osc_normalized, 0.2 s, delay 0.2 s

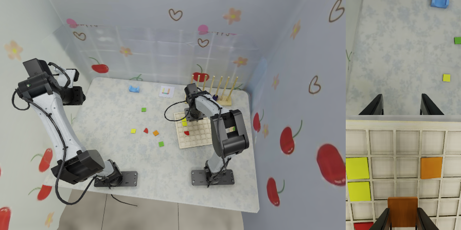R 299 -161 64, 17 -4 -98, 15 -99 7, 24. L 260 331 325, 51 1 -86, 1 -100 -1, 34. Camera -168 -46 914, 50 0 -87, -1 -100 -1

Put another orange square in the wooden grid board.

[0.010, -0.036, -0.079, -0.011, 0.002, -0.012, 0.63, 0.000, 0.000, 0.000, 0.000, 0.000, 0.000, 0.33]
